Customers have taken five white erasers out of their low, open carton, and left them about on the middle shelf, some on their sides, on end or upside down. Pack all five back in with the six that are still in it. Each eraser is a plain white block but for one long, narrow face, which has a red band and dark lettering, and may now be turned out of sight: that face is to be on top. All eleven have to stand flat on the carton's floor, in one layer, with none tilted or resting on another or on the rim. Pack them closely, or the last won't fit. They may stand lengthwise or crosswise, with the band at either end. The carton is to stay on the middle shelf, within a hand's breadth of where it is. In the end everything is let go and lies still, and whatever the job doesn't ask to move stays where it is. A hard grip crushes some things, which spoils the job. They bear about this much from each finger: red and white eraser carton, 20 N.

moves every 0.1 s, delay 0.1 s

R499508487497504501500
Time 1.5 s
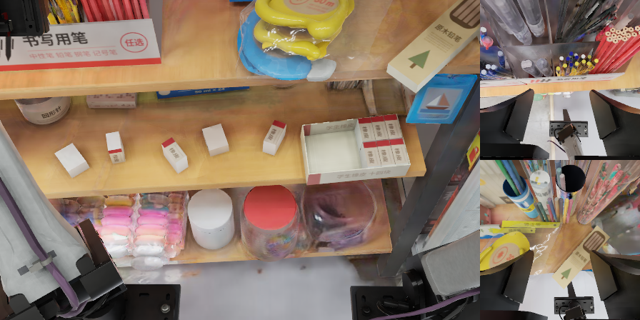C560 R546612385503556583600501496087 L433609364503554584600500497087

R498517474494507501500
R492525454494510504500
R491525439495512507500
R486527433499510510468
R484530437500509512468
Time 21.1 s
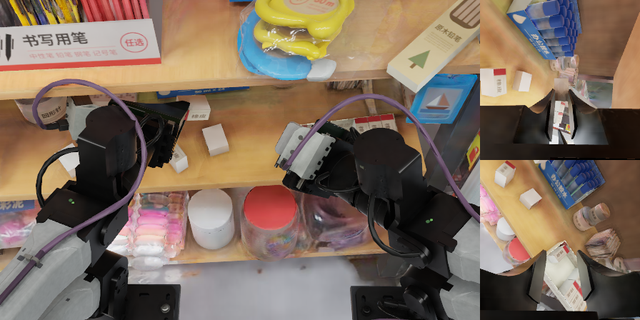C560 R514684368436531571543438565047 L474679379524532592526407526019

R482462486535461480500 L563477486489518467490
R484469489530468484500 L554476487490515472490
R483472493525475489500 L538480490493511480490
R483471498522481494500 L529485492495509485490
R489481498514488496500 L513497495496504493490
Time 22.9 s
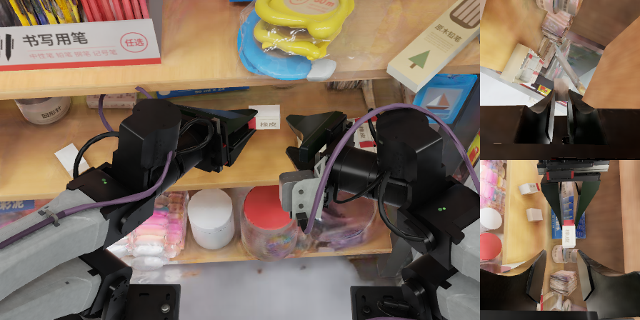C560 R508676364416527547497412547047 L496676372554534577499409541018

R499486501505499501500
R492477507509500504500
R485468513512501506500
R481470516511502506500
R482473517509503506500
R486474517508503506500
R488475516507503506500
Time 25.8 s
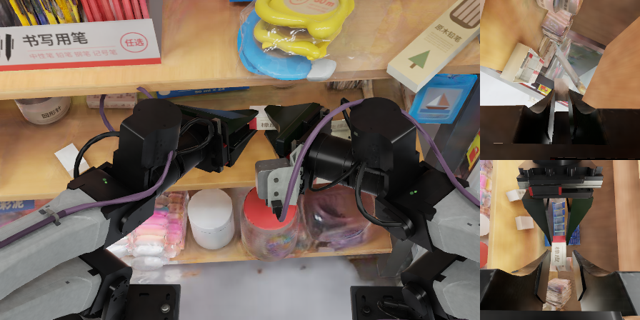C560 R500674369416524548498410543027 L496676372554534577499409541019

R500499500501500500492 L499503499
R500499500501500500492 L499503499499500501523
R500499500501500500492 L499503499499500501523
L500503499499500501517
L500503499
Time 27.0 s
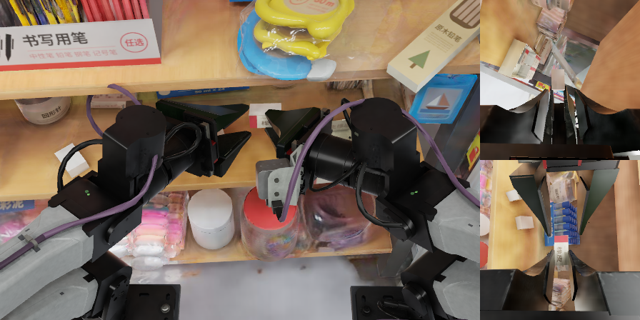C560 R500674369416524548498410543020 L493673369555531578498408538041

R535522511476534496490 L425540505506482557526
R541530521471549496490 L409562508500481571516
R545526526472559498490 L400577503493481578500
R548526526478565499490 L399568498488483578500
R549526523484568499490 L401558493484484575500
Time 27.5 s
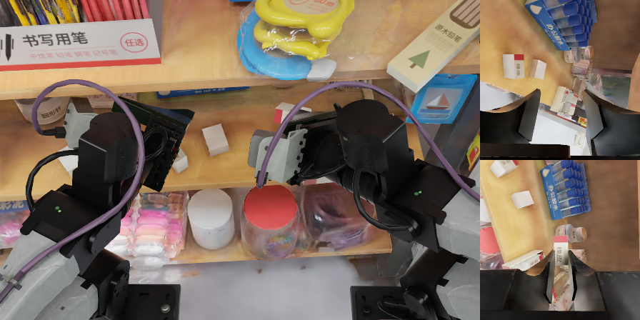C560 R510678373441538571519421558019 L467684372513543589547418533066

R542517520493566507490 L407545491482485568500
R535507520503565515490 L412535490481485562500
R529502517510558520490 L426525488482488551500
R523498516514551522490 L437518489484490543500
R521498515515541522490 L452512489487491531500
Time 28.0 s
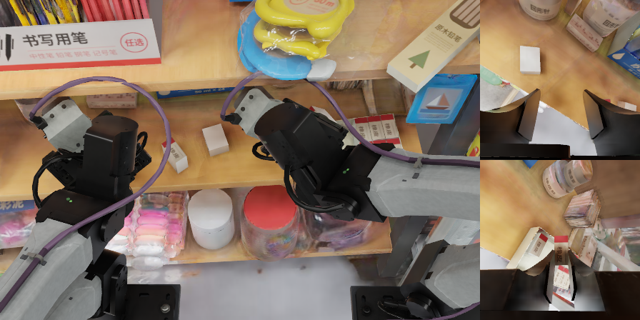C560 R521688380497545589559428538019 L438699371463550578581477553066

R520499514515535520490 L463511490489492523500
R521505507511526514490 L479504494493496513500
R522511502507519508490 L490500496496498507500
R514508500503511503490 L495499496498499504500
R508507498500505499490 L496500496498498503500
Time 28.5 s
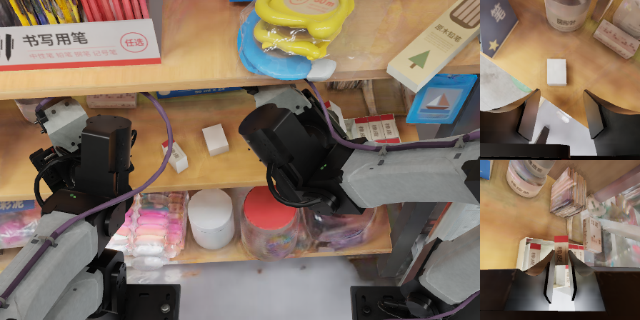C560 R525690383518535592579439508019 L429702370450548572582498558066

R508507497498503496490 L495500496498498503500
R508506497498503496490 L495500496498498503500
R508506497498503496490 L495500496498498503500
R508506497498503496490 L495500496499497502500
R508506497498503496490 L495500496499497502500
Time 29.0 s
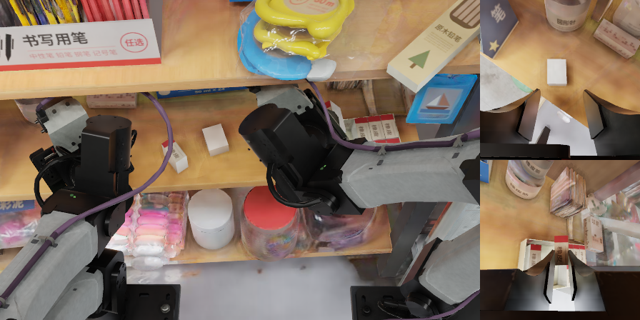C560 R525690383518535592580441507019 L429702370450548572582498557066

R508506497498503495490 L495500496499497502500
R508506497498503495490 L495500496499497502500
R508506497498503495490 L495500496499497502500
R508505497498503495490 L495500496499497502500
R508505497498503495490 L495500496499497502500
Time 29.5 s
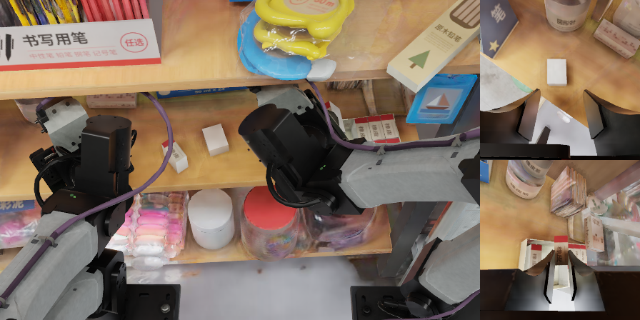C560 R525690383518535592581441506019 L429702370450548572582498557066

R509505497498503495490 L496500496499498502500
R509504497498502494490 L498500497
R509504497498502494490 L499501497
R509504497498502494490 L500502497
R509504497498502494490 L500502498
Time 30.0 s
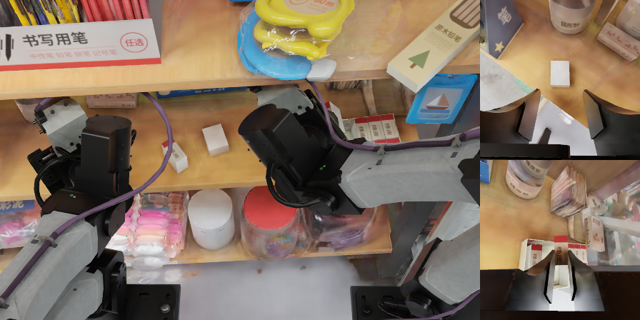C560 R525690383518535592581442506019 L428701370448546572581500559066

R509504497498502494490 L500503497
R509504497498502494490 L501502498
R508504498498502495490 L500502498
R507504498499502495490 L500503497
R505503499499502497490 L501503497
R504502499 L501503498
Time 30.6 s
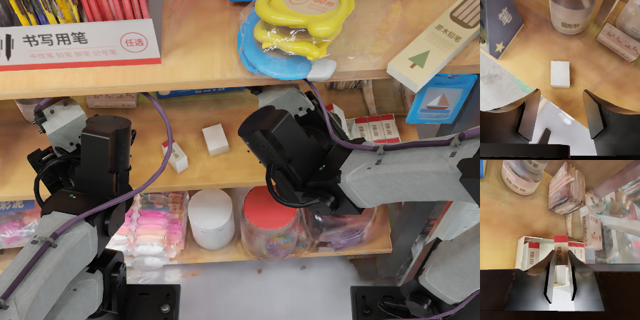C560 R526691383520535591579439506019 L428701370448546572580499559066

R502501499 L500503497
R502501500 L500503497
L501503497
L501503497
L500503497
R499506501499500509490 L498508505498502500500
R498511501498500519490 L496512512499505500500
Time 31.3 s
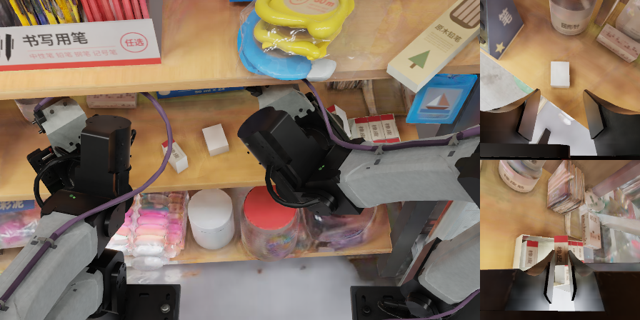C560 R527691382522536591578438506019 L428701370447546572580499559066

R497514501498499524490 L493517514499505500500
R494513500498498528490 L494518513498505499500
R490508501499497530490 L498513513500505499488
R487506502499497531490 L499509512500505499488
R487505501500496531490 L502502510502504499493
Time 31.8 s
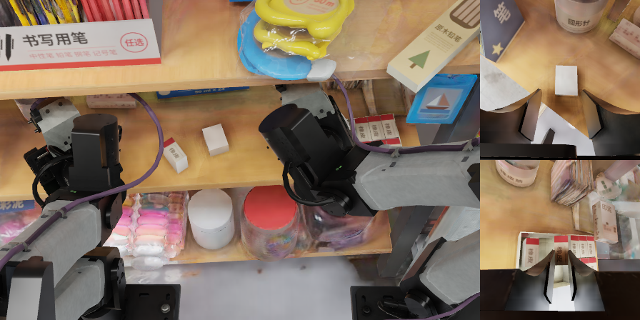C560 R530697382517543589589455504019 L423707372446549568580503560058

R486505501500495530490 L503497508502503499500
R484503501500494530490 L504496506503503498500
R482500502501493531490 L503497505502502498500
R484498502502493529490 L503498505502502499500
R488497502502494527490 L504499504501503499500
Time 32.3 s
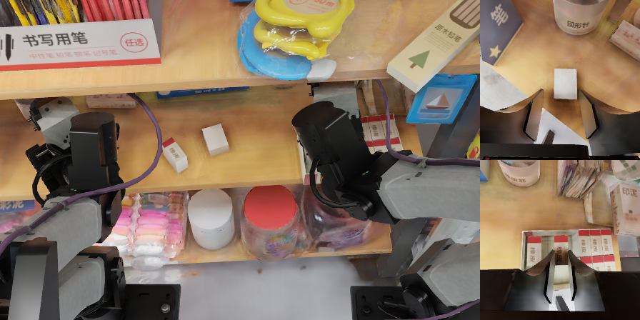C560 R531701382505549587598482504019 L422707374446548569580503560055

R477489505504493523490 L504499504501503499500
R465481508506492519490 L503499504
R462479508507492514490 L503499504
R466481508507494510490 L503499504
R478492504505497507490 L504499504
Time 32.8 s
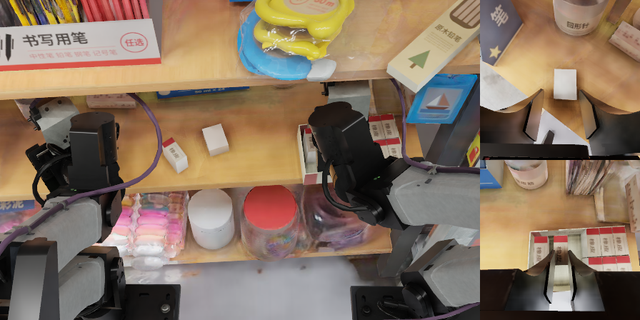C560 R528702382496549587600496506019 L422707374446548569580503560055

R489503499503500505490 L504499504501503499500
R491502500502499504490 L503499504
R490499500501496504490 L503499504
R489498500501495504490 L503499504
R489497500501495505490 L504499504501503499500
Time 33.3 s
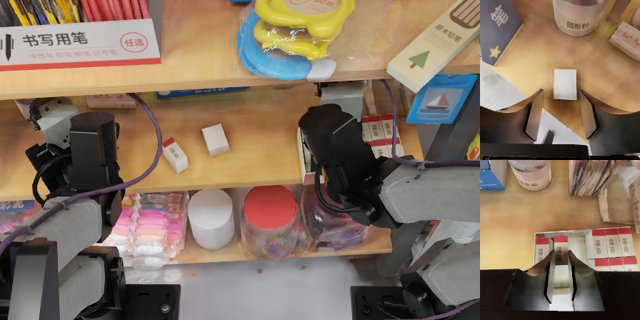C560 R527703382497548588600496505019 L422707374446548569580503560055

R489497499501495505490 L504499504501503499500
R489497499501495505490 L504499504501503499500
R488497499501495505490 L503499504
R488497499501495505490 L503499504
R488497499501495505490 L503499503
R489497499501495505490 L503500503
R489497500501495505490 L503500503
R490497500501496504490 L503500503
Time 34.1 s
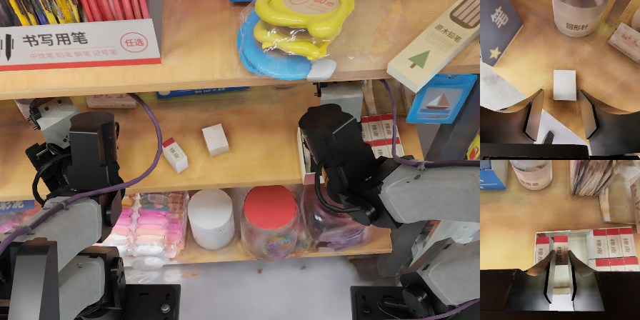C560 R526703382497548588600496506019 L422707374446548569580503560055

R491496500501496504490 L503500502
R491496500501496504490 L503500502
R492496500501497504490 L502500502
R491496500501496504490 L502500502
R491496500502497504490 L502500502
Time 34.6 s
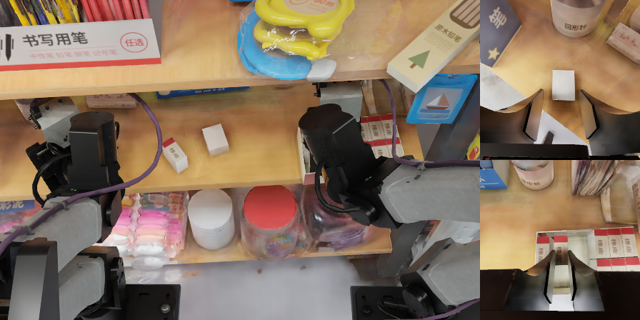C560 R526703382496548587600497506019 L423707374447548570580502560055

R492496500502497504490 L502500501
R492496500501497504490 L502500501
R492496500501497504490 L502500501
R492496500501497504490 L502500501
R492496500502497504490
R498498496500496502490 L501500501500500499468
R504500492498495500490 L500500500500500500468
R489488498502492504490 L500500500500500500481
R473476506507489507490 L500500500500500500492
R484493503505496504490 L501493497499499500492
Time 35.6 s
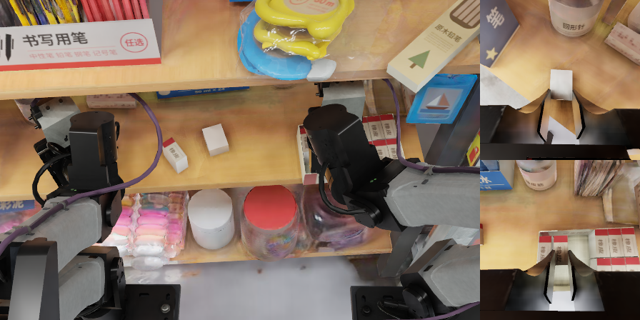C560 R525702381493548588600499509019 L423707375448548570581502559031

R496506500503504502490 L502486494498499500492
R497505501502503502490 L517482498493517508490
R497502501501501502490 L533483503487535515490
R496499500500499502514 L545497499481550525490
R496499500500499502506 L550508494479559531490
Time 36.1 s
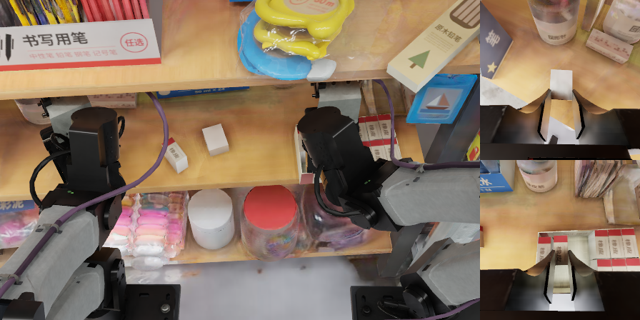C560 R525702382494546589600499507019 L429700376458544579590508543031

R496499500 L554506494484562534490
R495500500 L556505494490562535490
R496493497500499501505 L561496497500561534490
R498487495499500501505 L564485501509559532490
R504489482497501499500 L572469498519559526490
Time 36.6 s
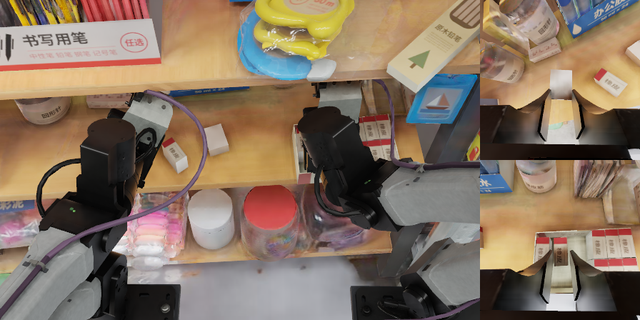C560 R525702382495546589600499507027 L450694377507540591585545473031

R510492471497502497500 L579456495525560521490
R511496462498498498500 L585439487533559513490
R515502457498496498500 L587427480538558507490
R515495450495487499500 L585421471541556502490
R512485445492478500500 L580416466542553498490
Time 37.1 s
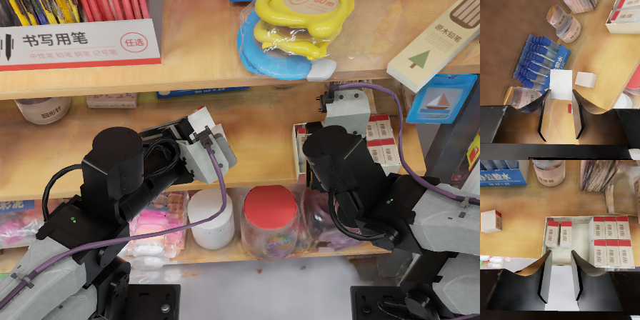C560 R524696370486545588599503514029 L478681372563522575541573445030

R512466446490472501518 L573413461543549495490
R511456446487468498518 L567412457543546492504
R509446448485464489512 L557415457541540490500
R509447449484460481500 L549417459538535489490
R504441451486453475500 L538427465533528489490
